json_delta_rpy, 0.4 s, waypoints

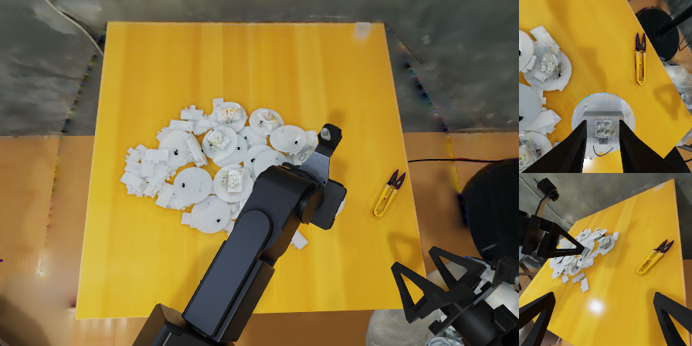R 458 -173 118, 81 49 -31, 30 -81 -50, 99. L 572 -41 96, 26 -46 -85, -53 -80 27, 31. Camera 362 98 759, 35 -5 -93, -3 -100 4

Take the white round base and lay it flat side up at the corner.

{"right": {"position": {"x": 11.2, "y": 15.6, "z": 8.1}, "rotation": {"roll": 10.5, "pitch": 0.9, "yaw": 6.6}}, "left": {"position": {"x": -16.4, "y": 3.6, "z": 15.0}, "rotation": {"roll": -16.3, "pitch": 2.0, "yaw": -0.7}, "grip": 0.13}}
